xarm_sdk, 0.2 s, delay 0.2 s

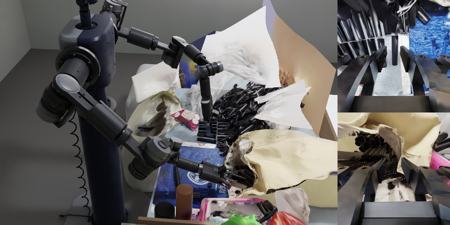R 685 -242 67, 95 0 -32, 0 -100 0, 34. L 535 115 65, 14 -3 -99, -15 -99 1, 31. Camera 502 -1497 1273, -9 82 -56, 99 11 0
right.set_servo_cartesian([684.9, -241.9, 66.9, 179.9, -71.3, 0.1])
right.set_gripper_position(382)
left.set_servo_cartesian([534.8, 114.8, 64.8, 179.5, -8.1, -8.4])
left.set_gripper_position(347)

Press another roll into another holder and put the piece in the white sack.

right.set_gripper_position(406)
left.set_servo_cartesian([533.6, 111.4, 53.5, 179.4, -7.7, -8.4])
left.set_gripper_position(379)
